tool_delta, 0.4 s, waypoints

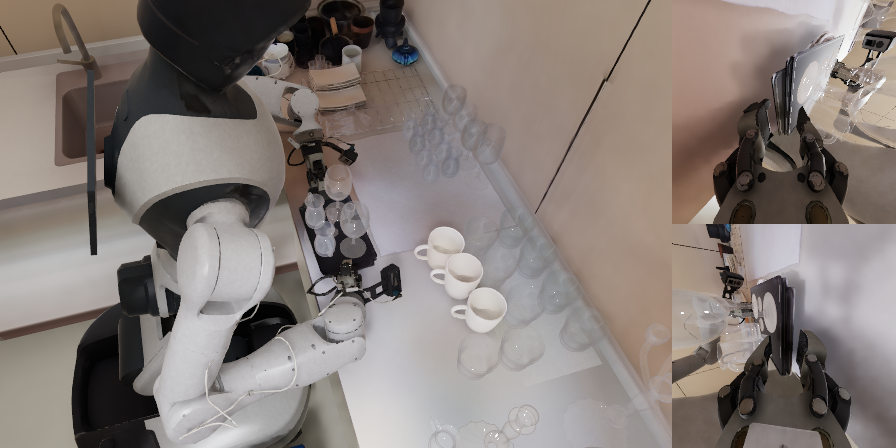R 31 1047 617, 6 46 89, 16 87 -46, 35. L -35 1052 844, 23 57 -79, 22 -82 -52, 34. Camera 1083, 0 81 58, 100 0 0

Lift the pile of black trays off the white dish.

R499499506500500500465 L501502505500500500466
